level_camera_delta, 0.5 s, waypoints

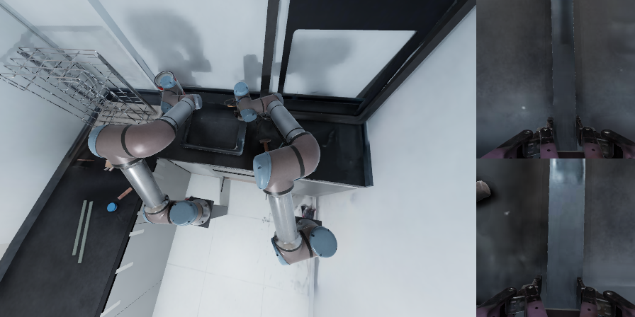R -34 911 596, 2 100 7, -99 1 17, 52. L -439 906 675, 1 100 8, -99 0 16, 33. Camera 954, -9 94 32, 100 9 0

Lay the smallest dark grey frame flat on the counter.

R497508499496500501460 L502512498495500500467
